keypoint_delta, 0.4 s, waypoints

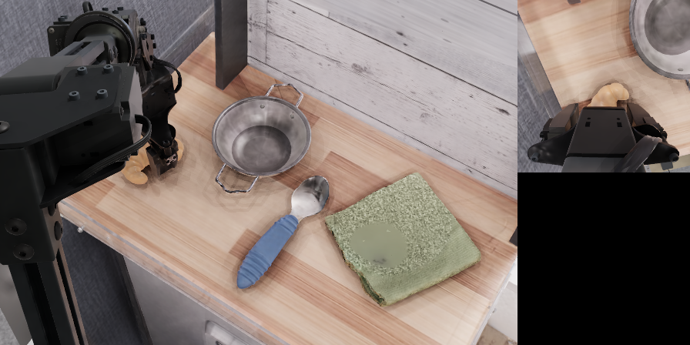R -111 580 418, 1 100 1, 62 0 -78, 55. Camera 599, 0 83 55, 100 0 0

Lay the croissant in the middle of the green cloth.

R499503500512500486489500515
